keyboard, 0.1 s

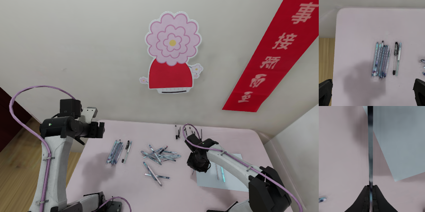R 220 813 245, 1 100 -5, 88 -3 -48, 3. L -295 585 343, 1 88 48, 100 1 -4, 90. Camera 896, 2 76 65, 100 -3 0

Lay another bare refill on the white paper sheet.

R> d16 f1 s2 q3 x3
